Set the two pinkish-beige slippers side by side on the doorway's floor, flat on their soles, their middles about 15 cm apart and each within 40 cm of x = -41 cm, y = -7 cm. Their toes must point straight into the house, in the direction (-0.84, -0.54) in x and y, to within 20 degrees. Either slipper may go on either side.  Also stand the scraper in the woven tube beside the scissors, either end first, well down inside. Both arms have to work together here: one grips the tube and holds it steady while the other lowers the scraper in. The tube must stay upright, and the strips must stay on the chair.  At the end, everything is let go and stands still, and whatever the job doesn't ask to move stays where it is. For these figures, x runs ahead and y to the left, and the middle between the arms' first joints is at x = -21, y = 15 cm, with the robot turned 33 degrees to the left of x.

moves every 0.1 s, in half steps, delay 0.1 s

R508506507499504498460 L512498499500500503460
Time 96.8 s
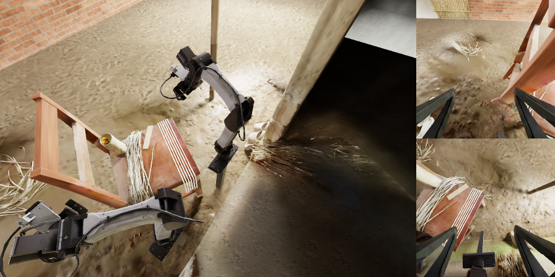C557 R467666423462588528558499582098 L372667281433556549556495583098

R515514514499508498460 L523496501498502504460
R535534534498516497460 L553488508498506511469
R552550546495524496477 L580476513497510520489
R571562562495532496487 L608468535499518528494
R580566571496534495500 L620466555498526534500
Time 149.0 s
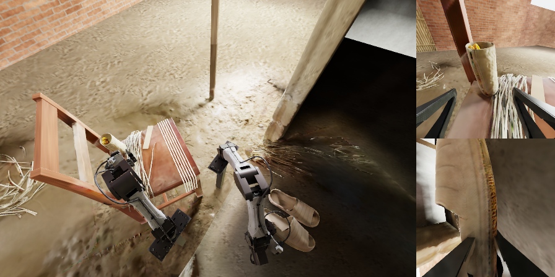C557 R580755285573561531454577456022 L377723367445514582583494556094

R509508488494496492490
R508506491496498491490
R508504494497498492490
R506504495497498492490
R508504497500498493490
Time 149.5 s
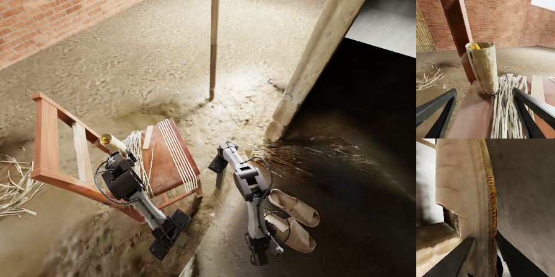C557 R580756284573561530455577454022 L377723367445514582583494556094

R506504498498498494490
R505502496
hold
R502498499
hold
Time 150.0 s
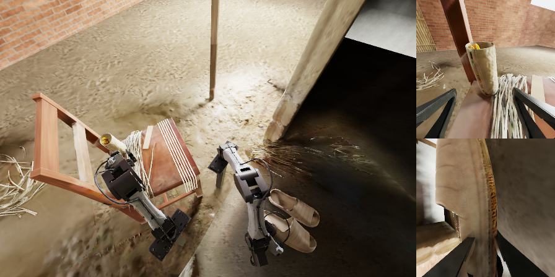C557 R581756284575559530458578453022 L377723367445514582583494556094

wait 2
R500502500503500500490
R500506500504500499490
R500512500508500497490
R498514504511500494490
R498512507512500496490
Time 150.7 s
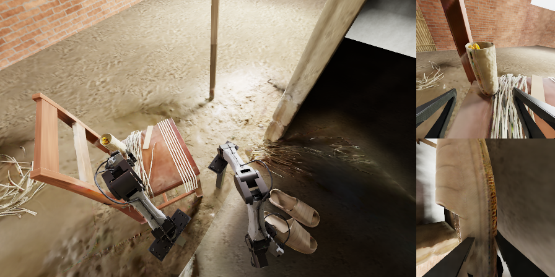C557 R582758283576558530459578453022 L377723367445515582583494556094

R495510506512502496490
R494510505514502495490
R495508504511502494490
R494510505514502495490
R492510506514502495490
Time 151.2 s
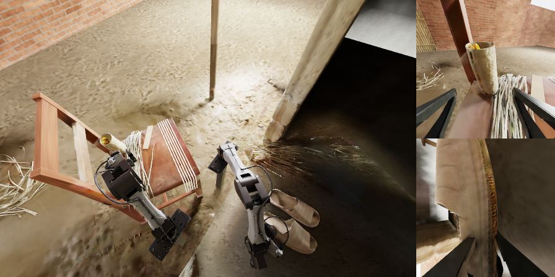C557 R583761283577554534462582456022 L377723367445515582583494556094

R491508504514502495490
R491508504512502496490
R490510507512502499490
R492506506510502500490
R492506506509502498490
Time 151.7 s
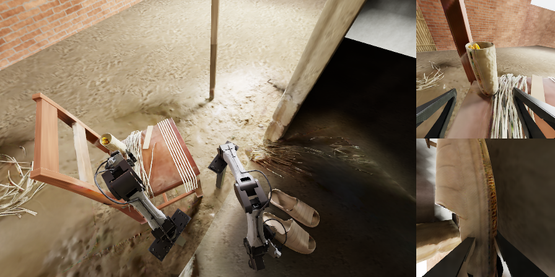C557 R583764283579550536465584459022 L377723367445515582583494556094

R489510506507502500490
R489516506506502501490
R489520506507502502490
R489520506505500504490
R489522506504500505490
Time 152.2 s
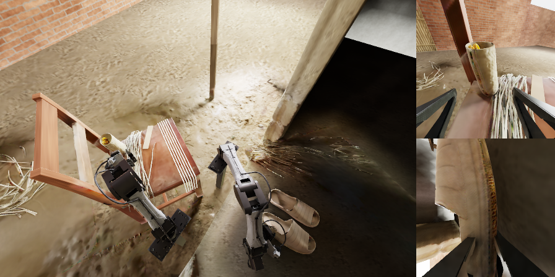C557 R583765283580548536466586462022 L377723367445515582583494556094

R488520507502500506490
R488518507502498506490
R488518507502498506490
R488518507502500506490
R486518505500500507490
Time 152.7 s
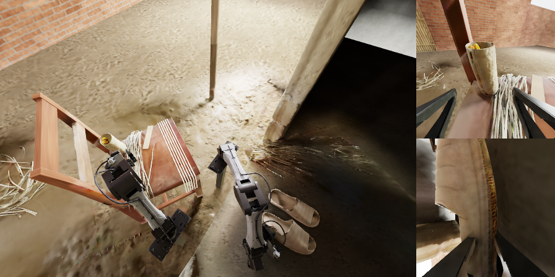C557 R583765283581547536467587463022 L377723367445515582583494556094

R488518507500498507490
R488516507500498507490
R488516507500498507490
R489516506500498507490
R490516507500498507490
R500500500500500500490
R500500500
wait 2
R500500500498500501527
R500500500498500501527
R500500500500500500522
R506490498
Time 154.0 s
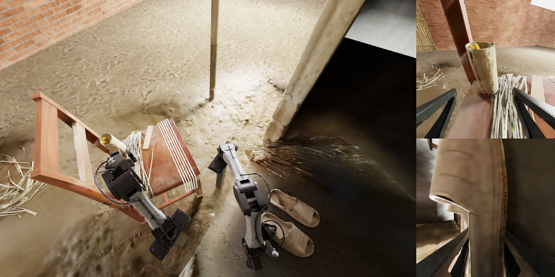C557 R582767283580549536465586462048 L377723367445515582583494556094

R509484496
R509482496
R509482496
R508482494
R504482492
R497484490
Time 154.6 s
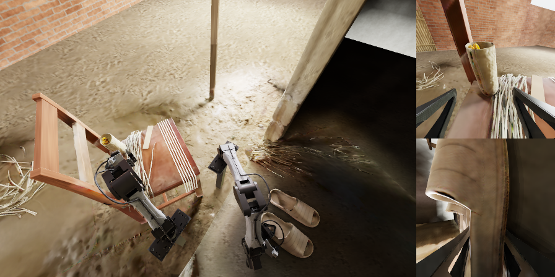C557 R582768284580548536465586462048 L377723367445515582583494556094

R485486486
R472492486
R462496486
R456502490
R458494497502498509500
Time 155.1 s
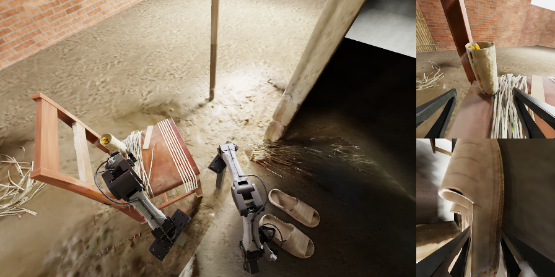C557 R579765279581547534467586461048 L377723367445515582583494556094

R459484498499496516500
R460464500494496529500
R458440491485494541500
R463432487483496540500
R467438482482496536500
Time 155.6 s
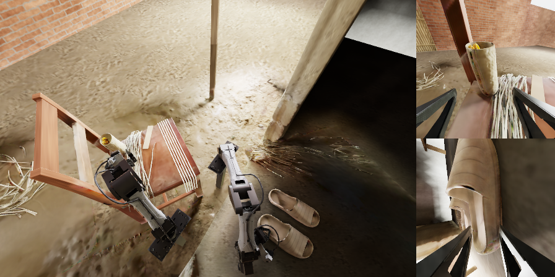C557 R572761278577555534459582460048 L377723367445515582583494556094

R474470492490498527500
R479500505498500521500
R483510510502500516500
R486506508500500513500
R490500500497500510500
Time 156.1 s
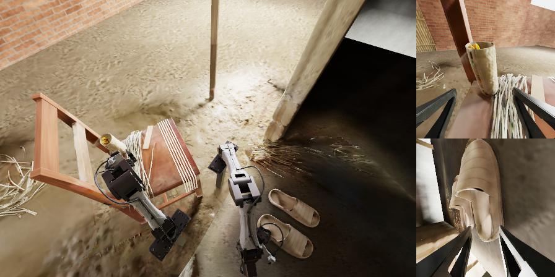C557 R569755276571563531452576456048 L377723367445515582583494556094

R490498500497500510500
R492496496496500508500
R495492494495500506500
R498492494
R500496497
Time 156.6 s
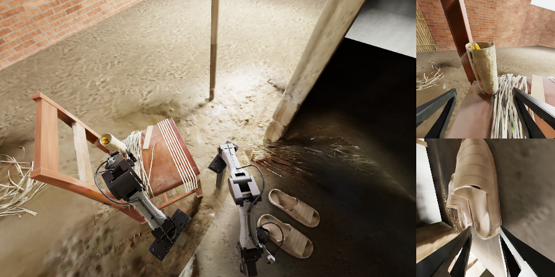C557 R568755276568567530448573455048 L377723367445515582583494556094

hold
R501504502
R502504503
R502504503
R501502502
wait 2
R500492503
R496482505
R484460512504504499500
R470440520507508502500
R443422530513518508500
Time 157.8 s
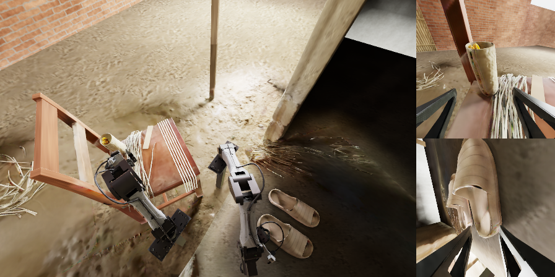C557 R568753277568567530448573455048 L377723367445515582583494556094

R419416535520530513500
R394428551529544519500
R382442562537552523500
R381454575542556526500
R384458576541558529500
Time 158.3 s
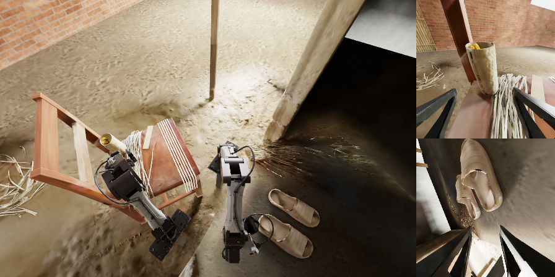C557 R550739285568569522434572479048 L377723367445515582583494556094

R389460582541558529500
R391462585541558529500
R395466590541560529500
R397472593543560528500
R401476595542560526500
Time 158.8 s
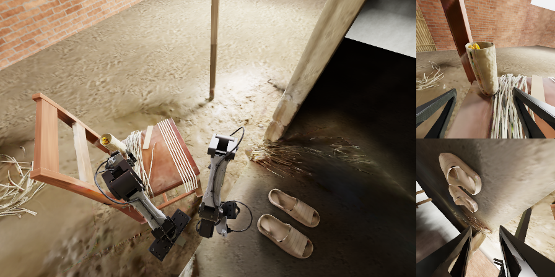C557 R528731300563577512423560523048 L377723367445515582583494556094

R404480596542560526500
R405484597542560526500
R407486596542560526500
R407490593541560525500
R409492595542560523500
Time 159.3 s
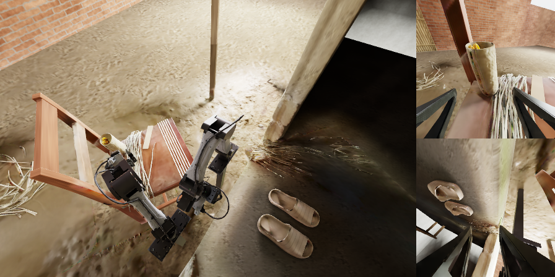C557 R508727316553585503434539564048 L377723367445515582583494556094

R409494595541560522500
R407494596541562522500
R407494596540562520500
R407492596540560520500
R403490597540560520500
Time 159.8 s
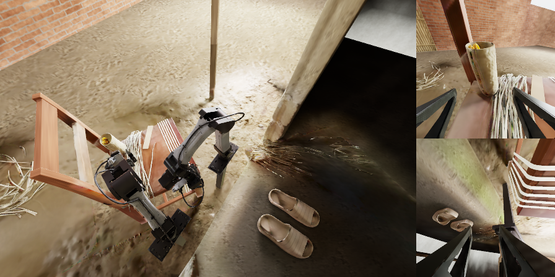C557 R487726331541591500464516592048 L377723367445515582583494556094

R399484595539560523500
R394484598539560523500
R396488602540560520500
R397492606540562517500
R399494609540562517500
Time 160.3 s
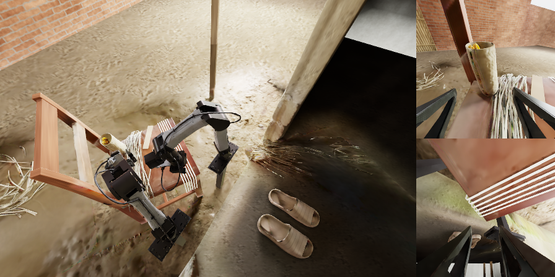C557 R466724349527596503505495600048 L377723367445515582583494556094

R400494611540562517500
R400494611540562517500
R399496612539564519500
R400498614539564519500
R401500615538564521500
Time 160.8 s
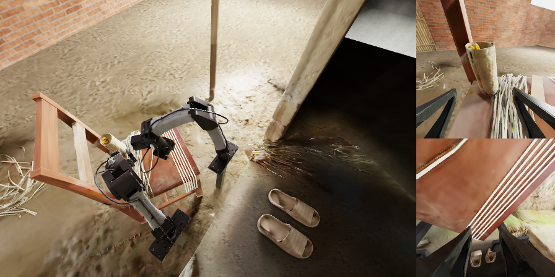C557 R445723368518598512547481586048 L377723367445515582583494556094

R400502616538566521500
R400504616538566524500
R399506619537566527500
R405508620537566527500
R405508620539566529500
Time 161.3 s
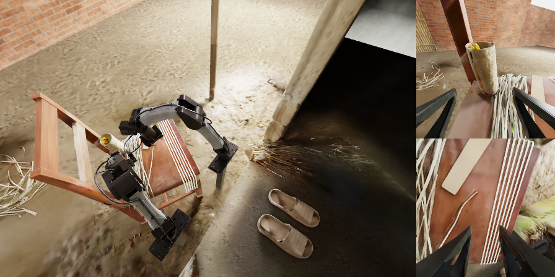C557 R426723389511597523580477556048 L377723367445515582583494556094

R409510622540566530500
R414512623538566531500
R430512617536562528500
R439512610535558527500
R459510585529544519500
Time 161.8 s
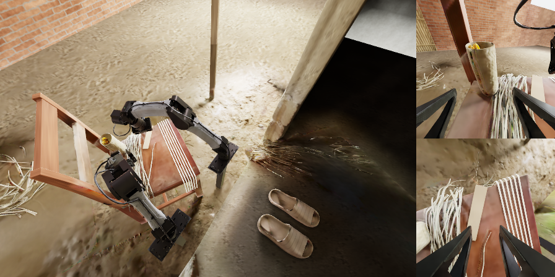C557 R409724409505593537598488517048 L377723367445515582583494556094

R473508565524534512500
R488508544518522504500
R497508532514514499500
R503510525512508496500
R507510522511506494500
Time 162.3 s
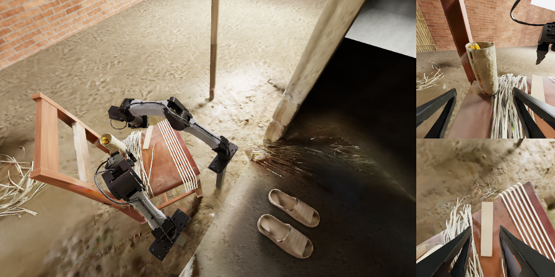C557 R403723417503590543600497500048 L377723367445515582583494556094

R504512522511504494500
R504512522511504494500
R504510519509504496500
R502506513506502498500
R502498509
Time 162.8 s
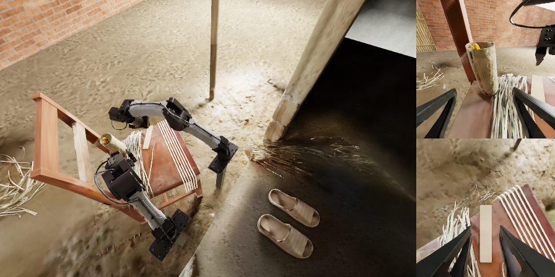C557 R404725419506589546600494498048 L377723367445515582583494556094

R498498504
hold
hold
hold
hold
R499510506491500502500
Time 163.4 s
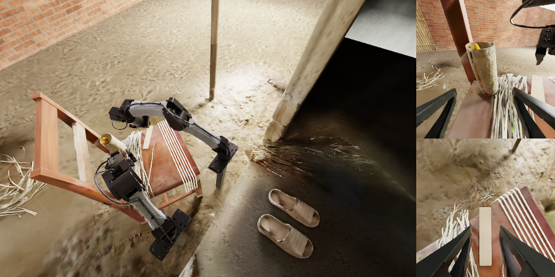C557 R404725420506588547600494498048 L377723367445515582583494556094

R500522513486500501500
R503550528471502501500
R503574538458502501500
R499586533454500502500
R494582522457498502500
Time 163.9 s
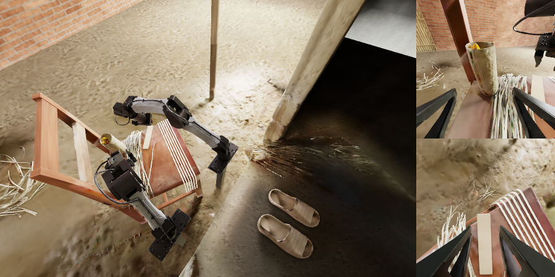C557 R406731427508592538600494494048 L377723367445515582583494556094

R488558497468494504500
R481536481479490505500
R483516473486490505500
R485510476489492506500
R491508477491492502500
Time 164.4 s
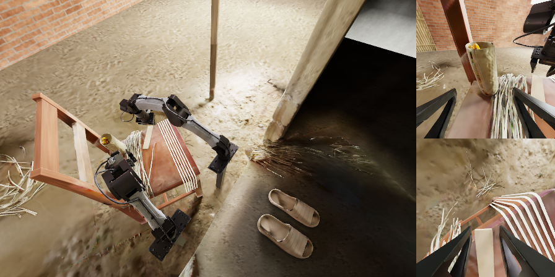C557 R406740432507596526600494493048 L377723367445515582583494556094

R493508478491494502500
R495508479493494500500
R495508479493494500500
R496506481493494500500
R498504487494496499500
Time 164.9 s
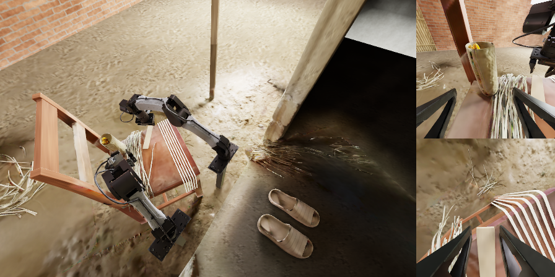C557 R406741430506597524600495495048 L377723367445515582583494556094

R500502493
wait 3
R501506502
R502512503
R502518503
R502524503
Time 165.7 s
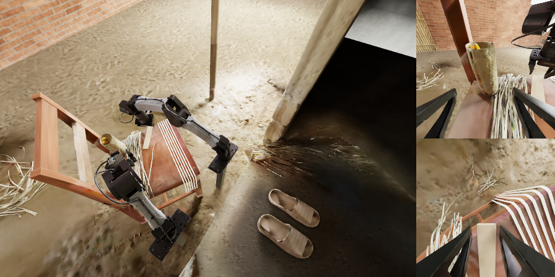C557 R405742428506597522600495496048 L377723367445515582583494556094

R501520502
R500514503
R498512504
R500510503
R500510503
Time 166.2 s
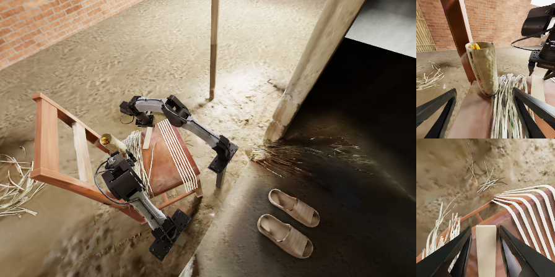C557 R405743428506597522600495496048 L377723367445515582583494556094

R500510503
R500510503
R500510503
R500510503
R502510503
R502510503501500494476
R502510503500500490476
R500510503500502493487
R500510503501502494491
R503510500500502497491
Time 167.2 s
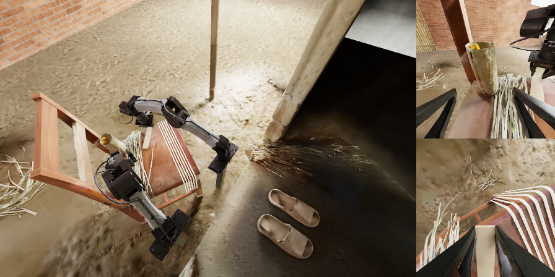C557 R405743429508597521600492497034 L377723367445515582583494556094

R501510502502500499491
R498510501
R501510502
R503510500
R503510500
R504506499
R506500501
R510488500
R516476501500498497490
R524454499
R530430500500494497490
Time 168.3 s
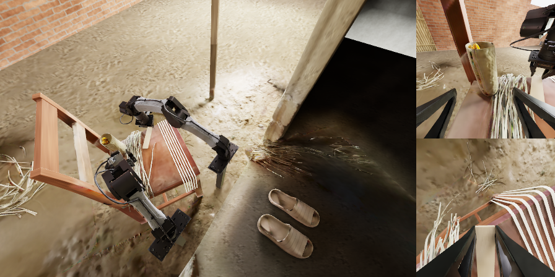C557 R405743429508597522600492497034 L377723367445515582583494556094

R534406495502490499490
R528384491504486502490
R515370487506478508490
R497364482508470514490
R487376475509460516490
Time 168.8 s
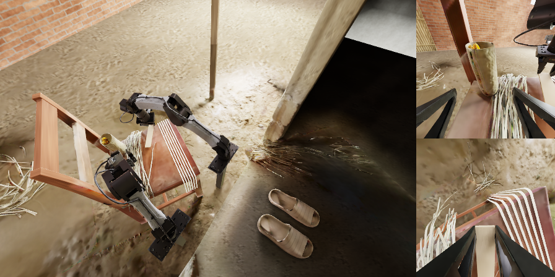C557 R409735427507597522600491504034 L377723367445515582583494556094

R477388465509452516490
R469396458510448517490
R463398460510448520490
R461394461511448522490
R460392463511448524490
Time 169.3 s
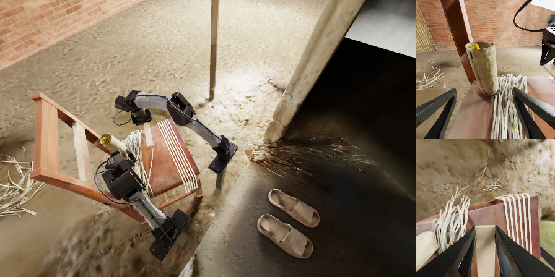C557 R405724420496597525595496532034 L377723367445515582583494556094

R460390460510446527490
R462390459510446527490
R461390457511446529490
R460390455510446530490
R461392454510446530490
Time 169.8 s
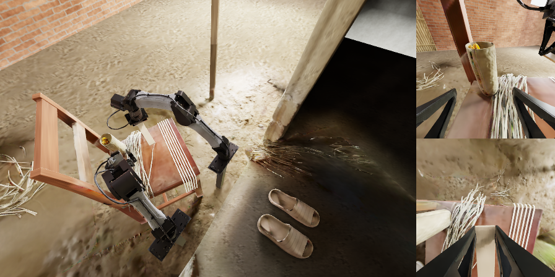C557 R399714413480595526580501560034 L377723367445515582583494556094

R461390454510446530490
R463390453511446532490
R465390449511444532490
R466390448511444532490
R466388448512444533490
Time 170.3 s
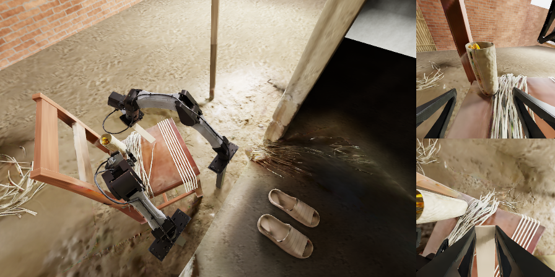C557 R393706405464591520557505582034 L377723367445515582583494556094

R468388447513446535490
R472388446512446536490
R471386444512446536490
R471384444510444537490
R473386443511444539490
